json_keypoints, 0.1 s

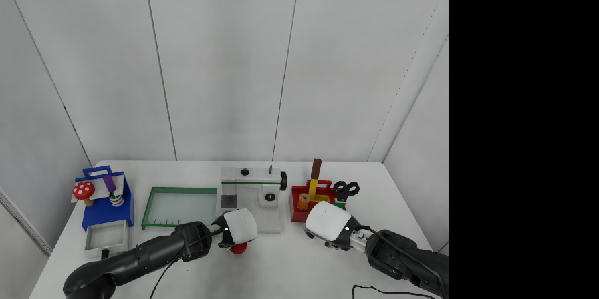R 412 -252 119, 0 0 -100, 59 81 0, 30, tips -60 127 174, -54 180 166, -41 122 106, -59 127 97, -85 124 93. L 438 -26 53, 25 9 -96, 35 -94 0, 57, tips -5 114 188, -5 191 182, 5 124 115, 24 130 113, 45 130 116. Camera 9 5 828, 74 1 -67, 0 -100 -1
{"right": {"points": [412.4, -251.8, 239.1, 397.4, -272.2, 119.1, 427.1, -231.9, 119.0], "thumb": [-59.5, 126.6, 173.5], "index": [-54.0, 179.8, 166.4], "middle": [-40.7, 121.9, 105.7], "ring": [-58.5, 127.2, 97.3], "little": [-85.2, 123.8, 92.7]}, "left": {"points": [408.5, -36.8, 168.3, 451.9, -61.9, 52.8, 425.0, 9.9, 52.5], "thumb": [-4.6, 114.0, 188.5], "index": [-5.4, 191.0, 181.5], "middle": [4.7, 123.7, 114.7], "ring": [23.5, 129.7, 112.8], "little": [44.6, 130.1, 116.3]}}

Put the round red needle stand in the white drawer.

{"right": {"points": [412.3, -251.9, 239.0, 395.6, -274.5, 119.0, 428.7, -229.6, 118.9], "thumb": [-59.5, 126.7, 173.5], "index": [-53.9, 179.6, 166.4], "ring": [-58.5, 127.3, 97.2], "little": [-85.2, 123.8, 92.6]}, "left": {"points": [410.6, -4.5, 170.0, 445.6, -7.2, 54.2, 434.4, 20.8, 54.1], "index": [-5.4, 190.9, 181.5]}}
